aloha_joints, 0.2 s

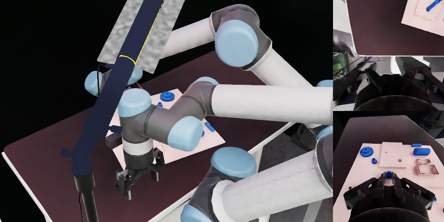R joints -145 -39 66 -80 -116 148, 497 138 35, -18 -66 -73, -97 24 2, 19. L joints -161 -129 146 -106 -91 19, 149 442 151, -1 -1 -100, 0 -100 1, 85. Camera -401 825 925, 60 -52 -61, -66 -76 -1
[-2.810, -2.256, 2.549, -1.848, -1.580, 0.329, 1.00, -2.523, -0.676, 1.146, -1.401, -2.020, 2.579, 0.22]

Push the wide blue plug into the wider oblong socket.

[-2.810, -2.256, 2.549, -1.848, -1.580, 0.329, 1.00, -2.601, -0.891, 1.460, -1.827, -1.838, 2.349, 0.01]
